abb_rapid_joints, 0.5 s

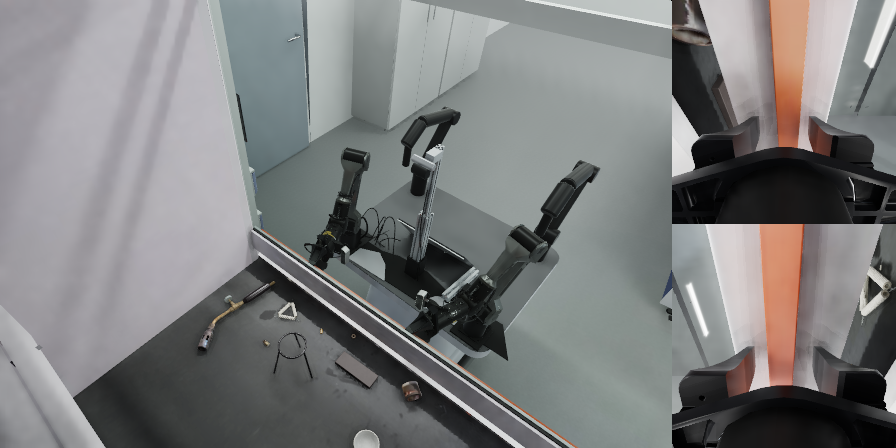R joints 22 72 -12 0 -54 -90, 308 -177 124, 93 37 -1, -1 -1 -100, 51. L joints -17 65 -8 0 -50 90, 293 206 122, 95 -30 -2, 2 -1 100, 52. Camera 889 480 1155, -53 -50 -69, -69 73 0
T_ROB_R: MoveAbsJ [22.1,72.0,-11.7,-0.4,-53.6,-89.5], vmax, fine, tool0;
T_ROB_R: g_MoveTo 51.1;
T_ROB_L: MoveAbsJ [-16.5,64.8,-7.6,-0.3,-50.3,90.1], vmax, fine, tool0;
T_ROB_L: g_MoveTo 51.5;

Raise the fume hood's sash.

T_ROB_R: MoveAbsJ [22.8,71.9,-10.5,0.5,-55.7,-90.0], vmax, fine, tool0;
T_ROB_R: g_MoveTo 40.0;
T_ROB_L: MoveAbsJ [-16.6,64.5,-6.4,-0.4,-52.0,90.5], vmax, fine, tool0;
T_ROB_L: g_MoveTo 40.3;
